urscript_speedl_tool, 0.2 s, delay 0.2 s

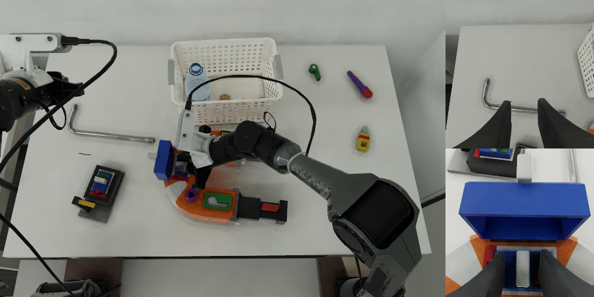R -82 761 278, -67 74 6, 11 2 99, 27. L -296 550 355, 0 75 66, 100 -1 1, 21. Camera 856, 1 92 39, 100 -1 0

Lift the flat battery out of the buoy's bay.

speedl(in_tool([-0.003, -0.002, 0.003, -0.02, 0.01, -0.01]), a=5) # right
rq_move(255) # right
speedl(in_tool([0.000, 0.000, 0.000, 0.00, 0.00, 0.00]), a=5) # left
rq_move(193) # left
